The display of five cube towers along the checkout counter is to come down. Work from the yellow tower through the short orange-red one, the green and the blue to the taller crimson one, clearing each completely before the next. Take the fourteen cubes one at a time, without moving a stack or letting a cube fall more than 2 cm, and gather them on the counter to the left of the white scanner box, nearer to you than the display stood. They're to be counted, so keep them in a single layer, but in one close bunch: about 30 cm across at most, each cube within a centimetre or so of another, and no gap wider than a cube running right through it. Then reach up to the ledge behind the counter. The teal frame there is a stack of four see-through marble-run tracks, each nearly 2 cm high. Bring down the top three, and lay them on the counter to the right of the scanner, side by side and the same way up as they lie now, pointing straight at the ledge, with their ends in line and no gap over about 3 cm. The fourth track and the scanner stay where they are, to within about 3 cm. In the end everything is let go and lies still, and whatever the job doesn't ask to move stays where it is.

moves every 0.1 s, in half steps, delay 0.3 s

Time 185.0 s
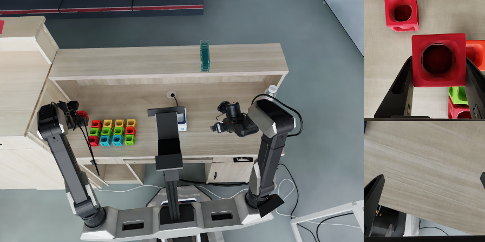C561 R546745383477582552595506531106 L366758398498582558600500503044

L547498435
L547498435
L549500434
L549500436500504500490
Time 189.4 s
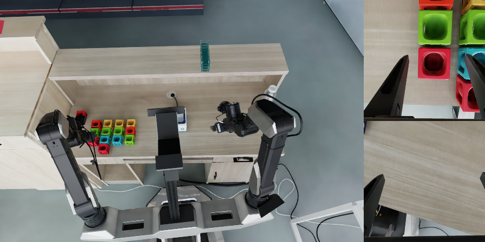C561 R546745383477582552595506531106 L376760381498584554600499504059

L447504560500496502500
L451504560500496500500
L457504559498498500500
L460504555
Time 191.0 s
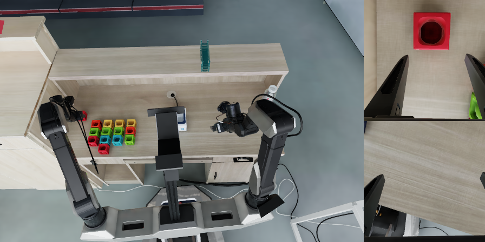C561 R546745383477582552595506531106 L355763409495586551600500509059

hold
hold
hold
hold
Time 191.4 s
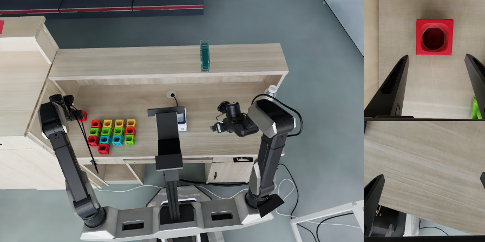C561 R546745383477582552595506531106 L354763410495586551600500509059

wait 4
L497518510498502500500
L497534518498504500500
L499530516
L501530510
L501524514500504500500
L503522518
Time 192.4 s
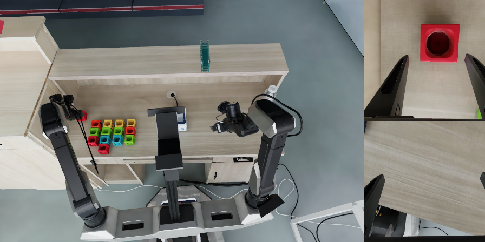C561 R546745383477582552595506531106 L352766412495586550600500509059

L501522514
L503520510
L503516510
L503514510
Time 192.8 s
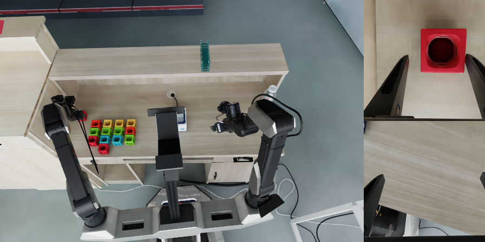C561 R546745383477582552595506531106 L352770414496586550600500507059

L503514510
L501514508
L502510504500502500471
L504504502500502500471
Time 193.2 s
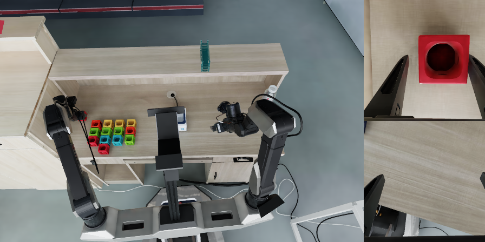C561 R546745383477582552595506531106 L352773415496586550600500507059

L504500502500500500483
L504500502500500500487
L504500502500502500487
L504500502500502500487
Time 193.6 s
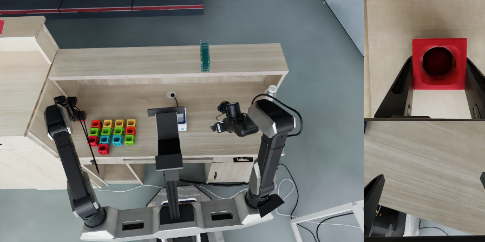C561 R546745383477582552595506531106 L352774416497587550600500507044

hold
hold
hold
hold
L500474500
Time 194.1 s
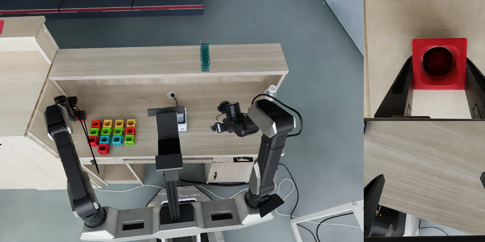C561 R546745383477582552595506531106 L352774416497587550600500506044

L500448500
L509422491
L519402485
L537432467
L550468452502502500490
L559494442
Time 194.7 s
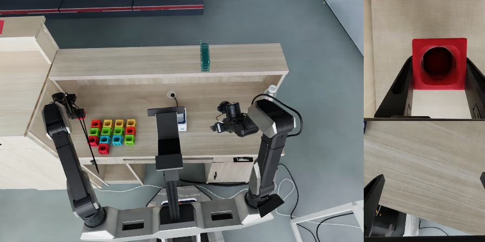C561 R546745383477582552595506531106 L354765415497587549600500506044

L559502438
L556498444
L556494446500502500490
L539496463
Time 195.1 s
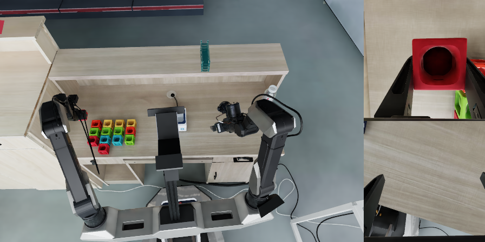C561 R546745383477582552595506531106 L363759406498586551600500505044

L539498461
L546496455
L558498444
L539498461
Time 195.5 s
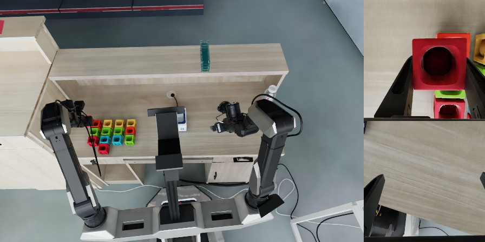C561 R546745383477582552595506531106 L372759398498586550600500504044

L539498461500502500490
L546498455
L556498444500502500490
L539500461
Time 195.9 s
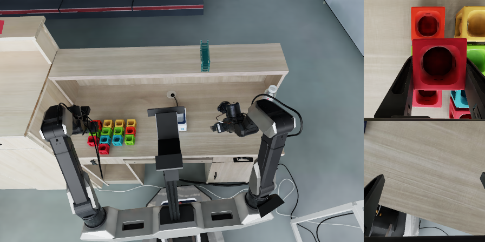C561 R546745383477582552595506531106 L381759389498586550600500503044

L539498461498502498490
L545496457
L556496444
L539498461
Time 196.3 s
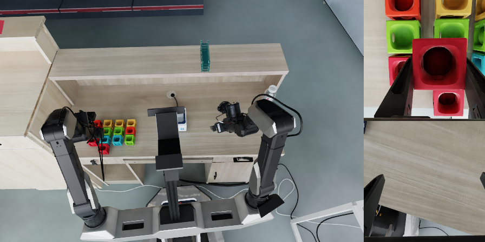C561 R546745383477582552595506531106 L389759381499587550600500502044

L539500461500504500490
L545500457
L558500444
L539502459
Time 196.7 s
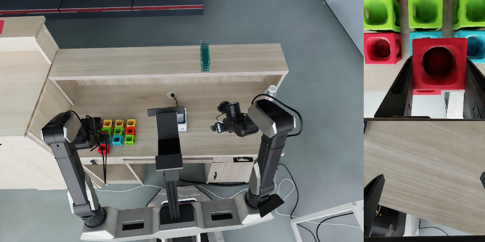C561 R546745383477582552595506531106 L398759373499587550600500502044

L526510476
L519520485
L525530482
L524534476
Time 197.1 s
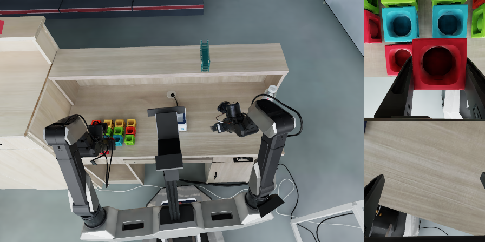C561 R546745383477582552595506531106 L406759366500586550600500501044

L515538485
L506540494
L502536500
L500520498
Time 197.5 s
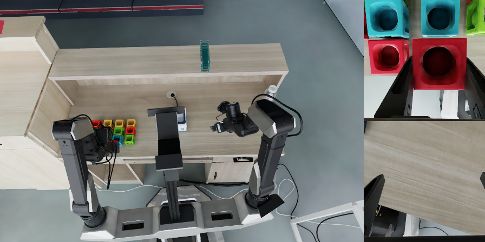C561 R546745383477582552595506531106 L410765364500586551600500500044

L500516500
L500516502
L500518500
L498516500
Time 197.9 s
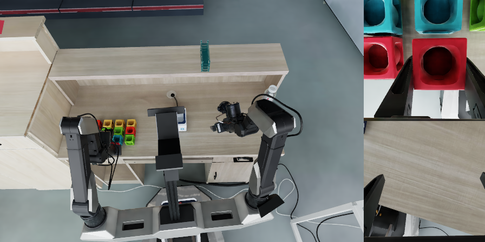C561 R546745383477582552595506531106 L411770364500586550600500500044

L500514502
L500516502
L498512502
L498506502
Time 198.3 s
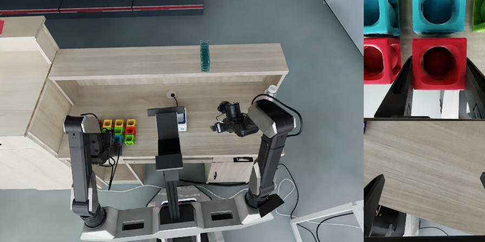C561 R546745383477582552595506531106 L411773364500587550600500500044

hold
hold
hold
R495480516504504500481 L500502500500500500514
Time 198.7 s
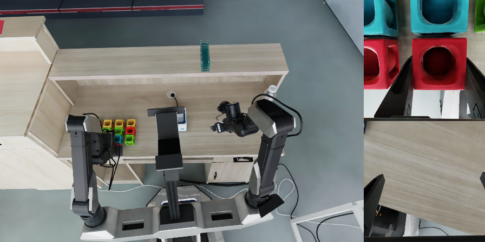C561 R546745383477582552595506531106 L411774364500586550600500500044

R490460531508506503481 L500500500500500500508
R480428557516508505464 L500474500
R474408570520512504473 L500446500
R472398576522514504486 L499406512508500501507
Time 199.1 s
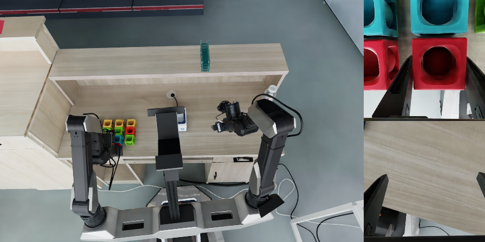C561 R545743386479582554595506529089 L411775364500586550600500500053

R470398576522512504500 L497382516514500499507
R470402574522512502500 L488382545520500500540
R470404574520512502500 L477396568522500500540
R473418564516510501500 L472424578520500500534
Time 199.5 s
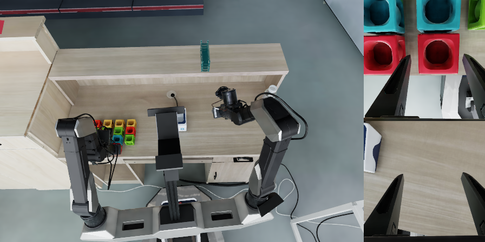C561 R542728398483575564598504522063 L410764363499587549600500500056

R478432554514510501500 L472446572516498501515
R478446546510508499500 L473460566512498501506
R484466531506504500500 L483474543508500501500
R483466533508504501500 L488482529
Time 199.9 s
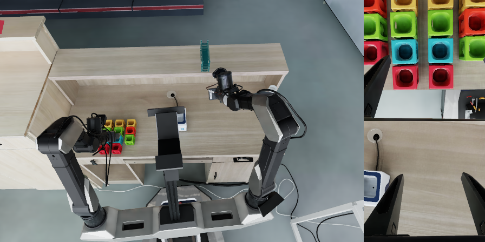C561 R538707412490565576599502512063 L406745377500580561600500500105

R485460541508508499500 L490490521502500500500
R478446552512508501500 L488486525504500500500
R483466535508506503500 L493490517
R483472535506506502500 L497496508
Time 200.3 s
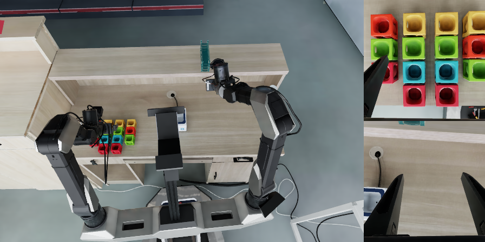C561 R535699420494560580600500507063 L404741384500577563600500500105

R482466545508506501500
R477454558512506501500
R483474537506504498500
R483486539504504498500
